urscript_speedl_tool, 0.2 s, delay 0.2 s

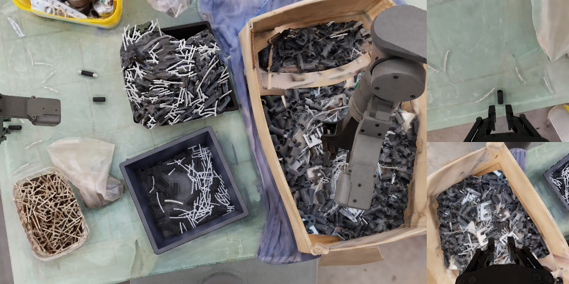R 196 879 115, -6 95 -30, -98 0 21, 19. L -375 1032 189, 0 100 0, 2 0 -100, 16. Camera 1059, 0 99 15, 100 0 0

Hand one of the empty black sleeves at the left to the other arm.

speedl(in_tool([0.000, 0.000, 0.000, 0.00, 0.00, 0.00]), a=5) # right
rq_move(184) # right
speedl(in_tool([0.001, -0.003, 0.016, 0.00, 0.00, 0.00]), a=5) # left
rq_move(207) # left
